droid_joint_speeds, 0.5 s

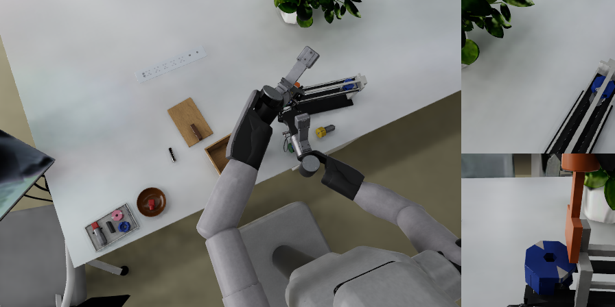R joints 14 22 -42 -78 30 -9 -42, 584 -186 90, 98 -15 -13, -15 -99 0, 25. L joints -76 -4 78 -47 -55 42 -24, 583 -203 219, 29 -65 -70, -91 -41 0, 23. Camera 283 172 1120, 20 -9 -98, -41 -91 0

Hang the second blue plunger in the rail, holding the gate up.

[-0.02, 0.03, 0.01, -0.02, 0.00, 0.01, -0.02, 0.83, 0.00, 0.00, 0.00, 0.00, 0.00, 0.00, 0.00, 0.86]
